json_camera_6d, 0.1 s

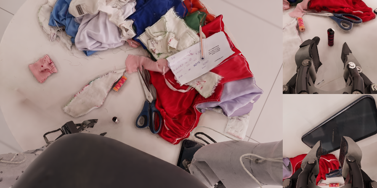R 177 226 1051, 0 18 98, -76 63 -12, 33. L -137 114 1053, 82 -48 31, 54 83 -16, 37. Camera 1118, 0 -18 -98
{"right": {"position": [0.177, 0.226, 1.051], "rotation": [0.644, 0.753, -0.134, -0.765, 0.634, -0.115], "gripper": 0.033}, "left": {"position": [-0.137, 0.114, 1.053], "rotation": [0.183, -0.299, -0.937, 0.541, 0.826, -0.158], "gripper": 0.037}}

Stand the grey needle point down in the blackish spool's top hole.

{"right": {"position": [0.177, 0.226, 1.051], "rotation": [0.643, 0.754, -0.133, -0.766, 0.633, -0.115], "gripper": 0.030}, "left": {"position": [-0.138, 0.113, 1.053], "rotation": [0.183, -0.297, -0.937, 0.541, 0.826, -0.157], "gripper": 0.038}}
